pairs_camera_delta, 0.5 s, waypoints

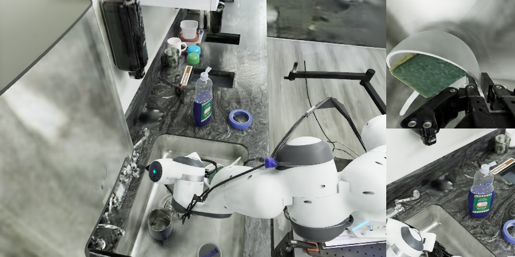R 50 186 1104, 50 14 85, -83 -19 52, 14. Camera 992, 0 -67 -74

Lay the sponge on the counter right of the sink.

position x=-10 y=-22 z=-46 rotation rx=-3.7 ry=-7.6 rz=-5.0 grip=+1
